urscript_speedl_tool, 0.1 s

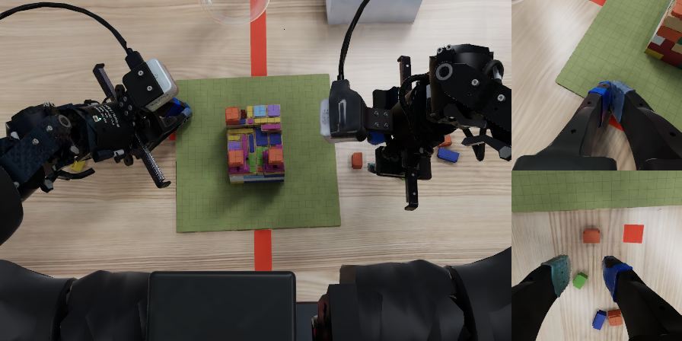R 124 806 264, -26 97 -1, 2 2 100, 25. L -97 836 328, 68 61 40, 50 0 -87, 0. Camera 849, -1 96 29, 100 1 0

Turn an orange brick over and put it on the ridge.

speedl(in_tool([0.011, -0.004, -0.010, 0.06, -1.13, -0.01]), a=5) # right
rq_move(184) # right
speedl(in_tool([0.000, 0.000, 0.000, 0.00, 0.00, 0.00]), a=5) # left
rq_move(255) # left
